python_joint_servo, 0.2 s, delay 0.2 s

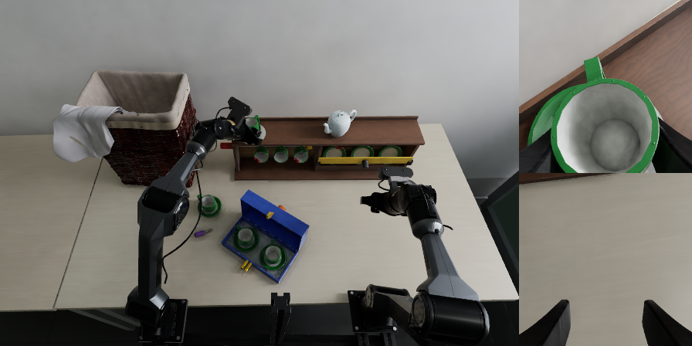R joints -9 66 -46 -2 52 1, 246 -347 191, 37 -8 -93, -19 -98 1, 51. L joints -22 127 -112 -26 37 34, 540 29 211, 57 -50 -65, -66 -75 1, 52. Camera -158 4 998, 55 0 -83, -3 -100 -3
right.servo_j([-0.163, 1.160, -0.799, -0.040, 0.908, 0.012])
right.gripper.move(0.051)
left.servo_j([-0.380, 2.209, -1.954, -0.454, 0.639, 0.595])
left.gripper.move(0.052)

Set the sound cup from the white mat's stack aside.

right.gripper.move(0.052)
left.servo_j([-0.383, 2.194, -2.000, -0.419, 0.670, 0.552])
left.gripper.move(0.041)
